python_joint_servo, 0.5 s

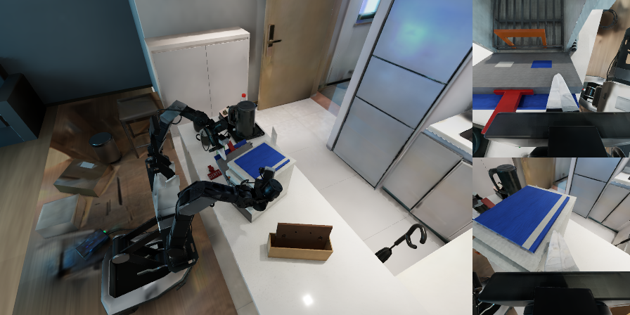R joints -12 107 -82 3 54 -26, 464 -299 300, 66 68 -31, 72 -69 1, 0. L joints -39 118 -99 32 -21 28, 352 4 197, 21 -64 -74, -95 -32 0, 0. Camera 87 -825 1055, 27 66 -70, 93 -38 0
right.servo_j([-0.218, 1.862, -1.427, 0.054, 0.947, -0.462])
right.gripper.move(0.000)
left.servo_j([-0.676, 2.051, -1.728, 0.560, -0.367, 0.488])
left.gripper.move(0.000)

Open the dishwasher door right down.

right.servo_j([-0.212, 1.873, -1.435, 0.056, 0.944, -0.460])
left.servo_j([-0.612, 1.990, -1.333, 0.247, -0.401, 0.540])
